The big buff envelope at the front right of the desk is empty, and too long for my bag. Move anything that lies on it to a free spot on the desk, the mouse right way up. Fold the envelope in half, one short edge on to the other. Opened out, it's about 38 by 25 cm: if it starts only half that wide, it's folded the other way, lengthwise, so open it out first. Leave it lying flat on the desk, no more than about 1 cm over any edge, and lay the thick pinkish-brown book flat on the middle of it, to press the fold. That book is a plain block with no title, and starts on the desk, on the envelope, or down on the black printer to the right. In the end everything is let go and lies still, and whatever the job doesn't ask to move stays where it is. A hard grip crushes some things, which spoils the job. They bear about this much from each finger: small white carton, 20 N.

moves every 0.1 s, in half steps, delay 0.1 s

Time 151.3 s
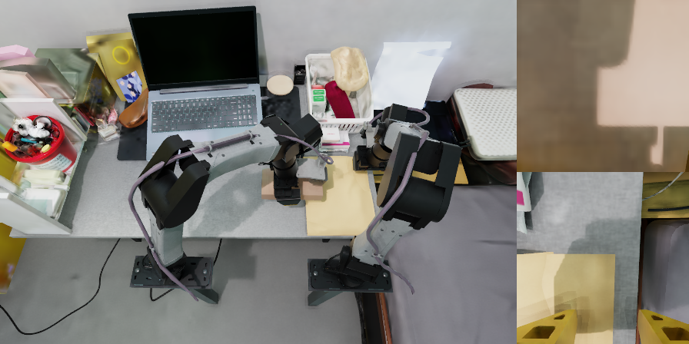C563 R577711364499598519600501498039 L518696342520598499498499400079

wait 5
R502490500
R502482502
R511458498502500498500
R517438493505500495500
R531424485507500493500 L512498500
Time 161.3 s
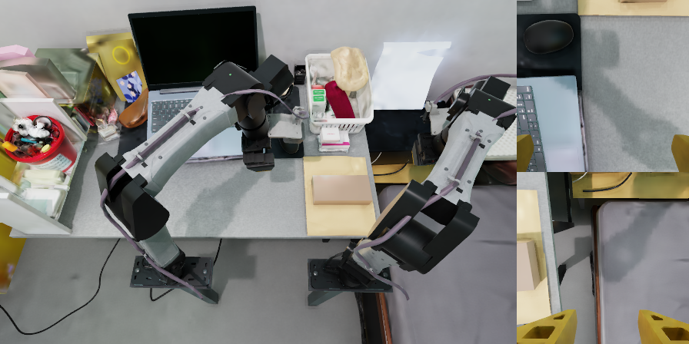C563 R600666345513597520599487497039 L500658351518597518503518402092

done
